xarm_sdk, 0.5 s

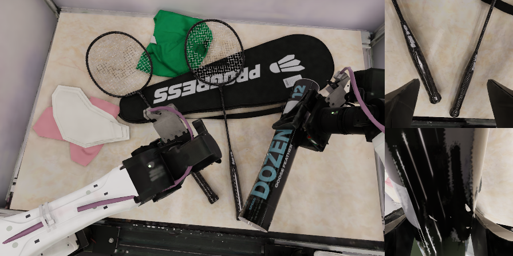R 324 -217 166, 20 48 -86, -40 -76 -52, 63. L 250 8 147, 52 -12 -85, 43 -82 38, 86. Camera 149 3 776, 25 3 -97, 10 -99 -1
right.set_servo_cartesian([323.9, -216.8, 166.5, -148.8, 2.1, -26.6])
right.set_gripper_position(617)
left.set_servo_cartesian([249.8, 7.6, 146.9, 156.1, -22.1, 37.0])
left.set_gripper_position(845)

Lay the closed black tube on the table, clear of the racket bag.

right.set_servo_cartesian([294.3, -306.2, 127.1, -166.6, 0.3, -36.4])
right.set_gripper_position(219)
left.set_servo_cartesian([226.7, 18.9, 105.2, 174.0, -30.5, 41.0])
left.set_gripper_position(850)
